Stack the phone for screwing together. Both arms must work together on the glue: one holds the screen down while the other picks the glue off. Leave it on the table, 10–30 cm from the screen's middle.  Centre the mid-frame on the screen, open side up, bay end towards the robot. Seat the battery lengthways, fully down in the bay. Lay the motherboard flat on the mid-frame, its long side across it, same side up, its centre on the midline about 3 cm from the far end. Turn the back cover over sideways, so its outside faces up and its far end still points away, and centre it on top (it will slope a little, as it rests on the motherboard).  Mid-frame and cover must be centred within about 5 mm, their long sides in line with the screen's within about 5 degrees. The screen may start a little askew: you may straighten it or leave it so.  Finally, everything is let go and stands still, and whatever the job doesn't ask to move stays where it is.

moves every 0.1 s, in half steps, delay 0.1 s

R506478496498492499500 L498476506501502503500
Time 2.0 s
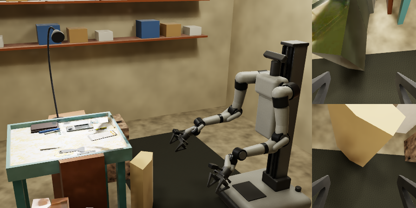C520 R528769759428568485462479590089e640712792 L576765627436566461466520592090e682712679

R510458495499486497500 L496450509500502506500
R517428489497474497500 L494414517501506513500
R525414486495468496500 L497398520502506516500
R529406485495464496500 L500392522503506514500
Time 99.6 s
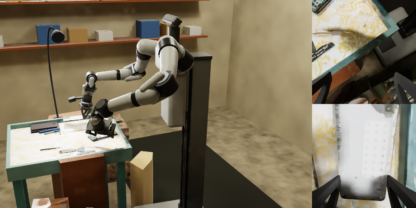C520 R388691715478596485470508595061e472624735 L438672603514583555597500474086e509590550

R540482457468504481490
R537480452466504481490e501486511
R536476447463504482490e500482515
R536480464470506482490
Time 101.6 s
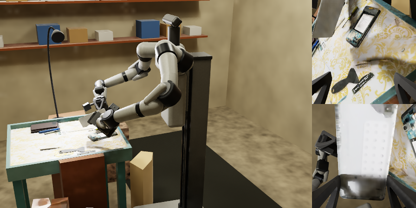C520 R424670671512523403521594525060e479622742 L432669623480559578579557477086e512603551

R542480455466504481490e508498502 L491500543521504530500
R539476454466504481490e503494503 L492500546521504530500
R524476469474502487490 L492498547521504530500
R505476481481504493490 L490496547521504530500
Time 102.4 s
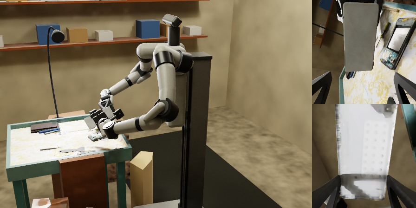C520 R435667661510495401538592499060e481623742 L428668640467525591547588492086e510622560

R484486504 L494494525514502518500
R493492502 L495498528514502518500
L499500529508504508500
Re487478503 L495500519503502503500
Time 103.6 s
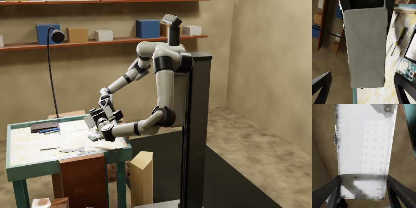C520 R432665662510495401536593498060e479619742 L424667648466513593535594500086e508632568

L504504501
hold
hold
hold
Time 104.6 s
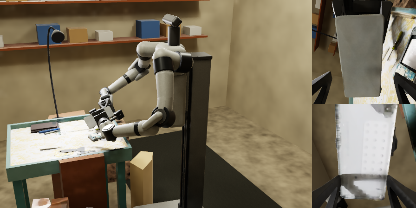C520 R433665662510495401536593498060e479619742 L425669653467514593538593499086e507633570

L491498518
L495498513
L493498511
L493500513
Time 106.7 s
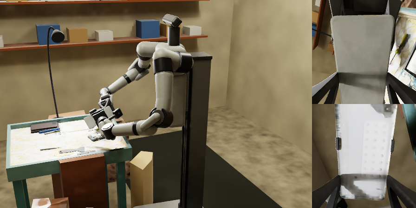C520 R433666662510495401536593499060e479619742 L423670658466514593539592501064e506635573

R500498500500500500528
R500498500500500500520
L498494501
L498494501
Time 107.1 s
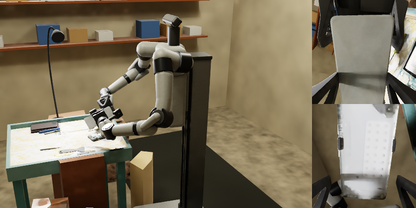C520 R433666662510495401536593499087e478619742 L423670658467514593540592500064e506635573

L500496502
hold
R493502521
R485504544 L498496501
R475508564501500502500 L504494484
R477510566503498505500 L510494469
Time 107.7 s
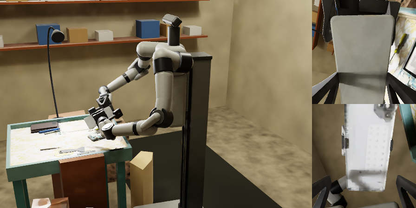C520 R429666670510497401534594500087e478619742 L423670658467514593539592500063e506635572

R480514561501496502500e485502488 L514494460
R477510548505492512500e470474495 L516502463486502497490
R471500540510486525500 L513502466475502494490
R459484531510484534500 L504508483465502493490
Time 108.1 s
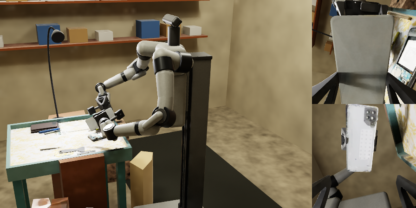C520 R425669680516501401525597506087e474618740 L426670652468523592542591492063e508631567

R465492532512484532500 L502514499463502491490
R472498530513484530500e470450496 L502516509465502491490
R472498530513484530500e474452497 L499510510467502492490
R467494533515486531500 L499514506465502491490
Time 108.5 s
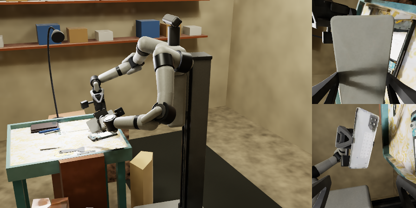C520 R420669685525513404505599515087e469611740 L427673653471544585547584472063e507626564

R465492532514486533500 L499514506463502493490
R472500530513484530500 L498510508465502493490
R474502530513484528500 L498510510465504493490
R472498530513484528500e488468499 L497510512465504493490
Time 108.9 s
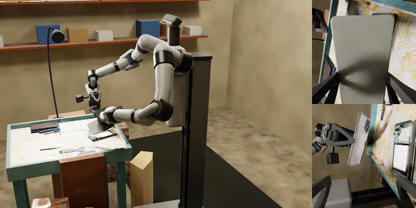C520 R413669692530529409481595524087e466605740 L428678654476567571552570451063e504622563

R472498528513484530500e490468499 L496508516465502493490
R469498533515486531500 L496506516467502494490
R468500535516486533500 L497508514467504494490
R471504534517484531500 L495508513465504493490
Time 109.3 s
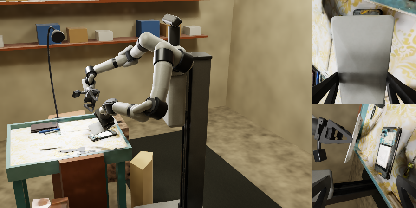C520 R408669698533544417456585528087e465601740 L428681656483585550555550433063e497621567

R467502531514484533500 L495510513465504493490
R466498528512486532500 L493512511465502493490
R467498531515486531500e499474504 L494514509465502493490
R477500525512490524500e498474501 L494512509463502493490
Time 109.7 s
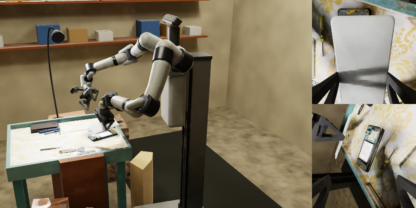C520 R402670704531558425436571528087e465598741 L429684659490596528556528422063e489620574

R481498520510494517500 L495512511463502493490
R488500514506498510500 L495510513467502494490
R496504507 L495510513467502494490e451474554
R499504504 L492512506478502497490e464472536
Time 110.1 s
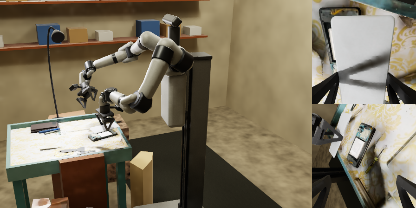C520 R400669706529562427430565528087e465596741 L429688661496600503556505417063e482619582

R499504504 L491510502492502500490
R499504504 L492512498
R500506502 L495518495
R500504502 L497516497496498499490e489488510
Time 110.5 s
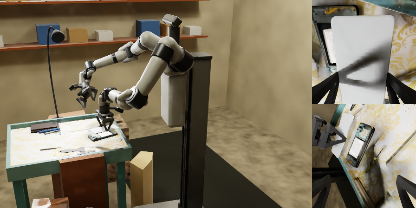C520 R400669706528563428429565529087e465595741 L428690661496600499555501417063e478617586

Re493488494 L500516502e489486512
Re493486494 L496506501
R494492499 L492498498
R491488496 L494498499
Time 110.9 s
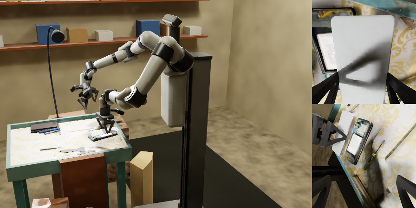C520 R400670708528564429430564530087e464594741 L429693661497600497555499416063e477616587

R499496496 L494500499
R501498496 L494500499
L496500499
hold
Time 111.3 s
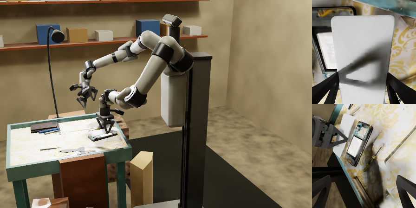C520 R399670707528564428429564530087e464594741 L429693661497600497555499416063e477616587

L496498499
hold
hold
hold
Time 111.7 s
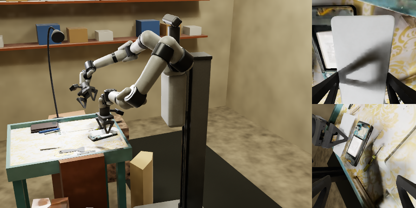C520 R400670707528564428430564530087e464594741 L429693661497600497555499417063e477616589

hold
L492504516
L484510531
L481510541
L488508540
L490508532e485494533
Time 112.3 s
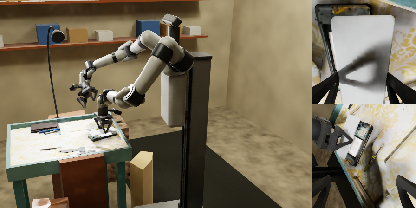C520 R399670707528564428430564530087e464594741 L425695667497600497556499417063e475617594

L492506523e488490524
L497508514
L498510510
L500514508
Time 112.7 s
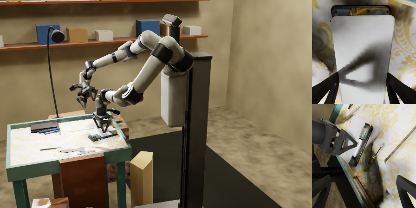C520 R399670707528564428430564530087e464594741 L422696670496600498557500418063e473617598

L504514507
L505514505
L504514501
L504512501
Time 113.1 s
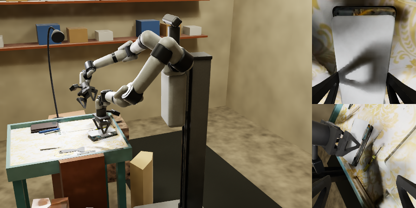C520 R400670707528564428430564530087e464594741 L422699670497600498557500418063e473617600

L504506501
L505502503
L504500501
L504502501
L506502501
L504500501
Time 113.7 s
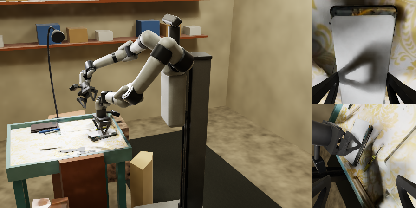C520 R400670707528564428430564530087e464594741 L423699670497600498556500417063e473618600

hold
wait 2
L504500501
L507502504
L507502504
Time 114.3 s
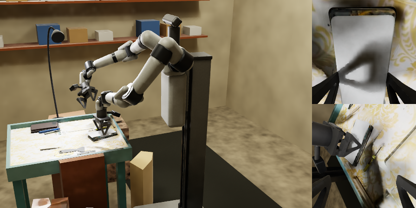C520 R400670707528564428430564530087e464594741 L423700671497600497556499417063e473618600

L503500503
L498496501
L498496501
L498496501
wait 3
L500498500500500500526
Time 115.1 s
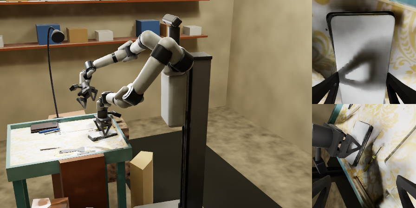C520 R400670707528564428430564530087e464594741 L424700671497600497555499417063e474618600

L500498500500500500526
L500498500500500500519
hold
hold
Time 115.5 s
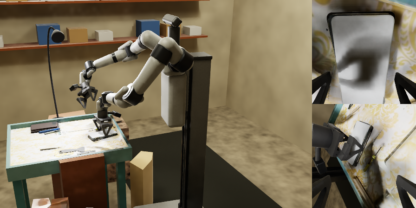C520 R400670707528564428430564530087e464594741 L424700671497600497555499417088e473618600

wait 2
L500484500
L500472500
L500452498
L502444492
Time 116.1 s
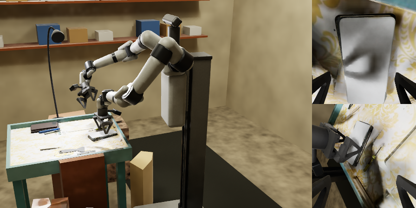C520 R400670707528564428430564530087e464594741 L424695673496600498554500416088e473616598

L505450462
L509460438e503456439
L512474420e507452434
L510480422
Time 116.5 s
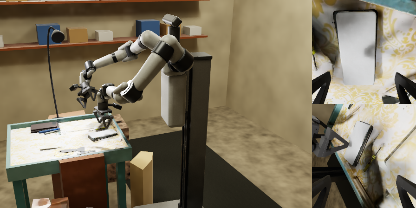C520 R400670707528564428430564530087e464594741 L426687666497600499555501416088e473611591

L511482439
L511488447
L509490457
L509490465
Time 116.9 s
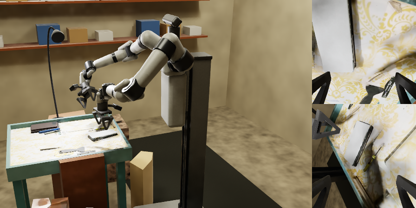C520 R400670707528564428430564530087e464594741 L427683654496600497556500417088e476605582

L507494481
L506496485e501478490
L508494485e501478490
L503492480
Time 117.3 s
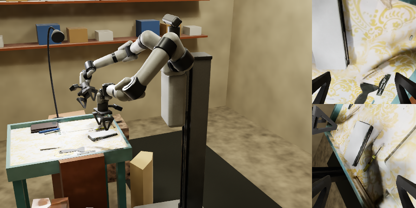C520 R400670707528564428430564530087e464594741 L429682651497600497555500417088e477603578

L503494480
L506494485
L506494485
L505494489
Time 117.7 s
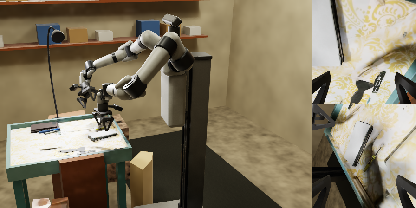C520 R400670707528564428430564530087e464594741 L429682648496600497556500417088e478601577

L504496493
L504498499
hold
hold
hold
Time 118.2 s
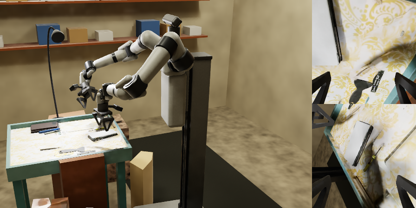C520 R400670707528564428430564530087e464594741 L429681647497600497556500417088e478601576

hold
hold
hold
hold
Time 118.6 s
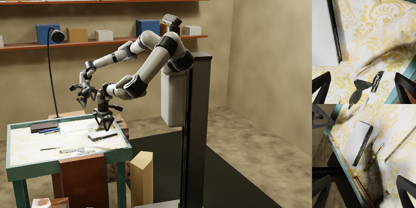C520 R400670707528564428430564530087e464594741 L429681647497600497556500417088e479600576

hold
hold
hold
hold
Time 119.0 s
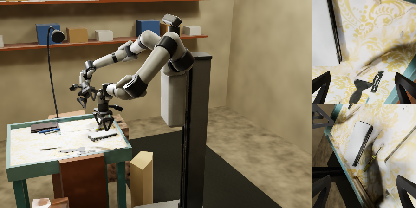C520 R400670707528564428430564530087e464594741 L429681647497600497555500417088e479600576

hold
hold
hold
hold
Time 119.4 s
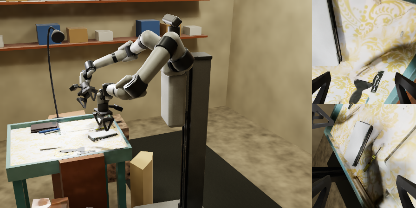C520 R400670707528564428430564530087e464594741 L429681647497600497555500417088e479600576

done
